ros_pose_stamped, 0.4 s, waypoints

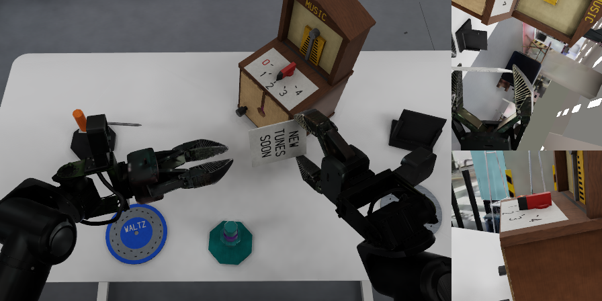R 494 -120 204, 78 46 -42, -42 -12 -90, 83. L 439 1 219, 26 -97 -1, -87 -24 43, 32. Camera 139 -4 858, 44 1 -90, 0 -100 -1
right_pose: {position: {x: 0.4935, y: -0.1200, z: 0.2044}, orientation: {x: -0.709, y: 0.458, z: -0.237, w: 0.481}}
right_gripper: {position: 0.0834}
left_pose: {position: {x: 0.4389, y: 0.0015, z: 0.2190}, orientation: {x: 0.644, y: -0.297, z: 0.452, w: 0.542}}
left_gripper: {position: 0.0325}

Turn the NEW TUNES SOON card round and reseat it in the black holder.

right_pose: {position: {x: 0.4922, y: -0.1181, z: 0.2101}, orientation: {x: -0.708, y: 0.455, z: -0.241, w: 0.484}}
right_gripper: {position: 0.0421}
left_pose: {position: {x: 0.4388, y: 0.0016, z: 0.2190}, orientation: {x: 0.644, y: -0.297, z: 0.452, w: 0.541}}
left_gripper: {position: 0.0320}
